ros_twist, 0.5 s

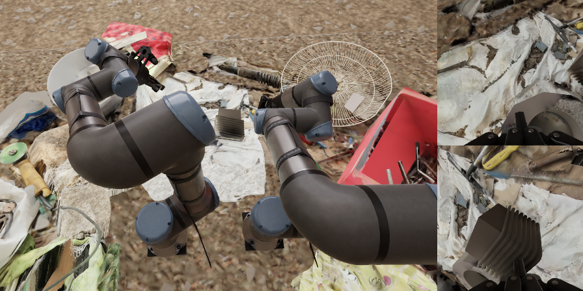R 384 -190 184, 24 50 -83, -85 -31 -44, 0. L 540 184 216, 29 -43 -86, -81 -59 2, 0. Camera -188 -23 984, 50 -1 -87, -6 -100 -2

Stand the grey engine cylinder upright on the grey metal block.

right_twist: {linear: {x: 0.015, y: -0.015, z: -0.026}, angular: {x: 0.11, y: 0.03, z: -0.07}}
right_gripper: {position: 0.000}
left_twist: {linear: {x: -0.022, y: -0.047, z: -0.016}, angular: {x: -0.04, y: -0.10, z: -0.18}}
left_gripper: {position: 0.000}
